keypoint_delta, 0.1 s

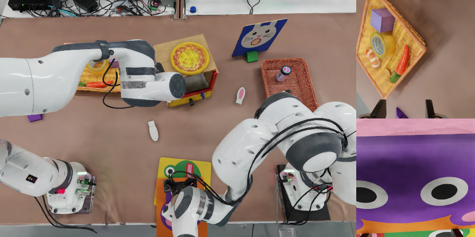R -5 1021 102, -7 76 65, -100 -3 -8, 84. L -206 770 422, -57 72 39, 40 66 -64, 44. Camera 1034, -1 94 35, 100 1 0

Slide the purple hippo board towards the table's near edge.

R506503465516501491507508496 L500500500502503497498497503
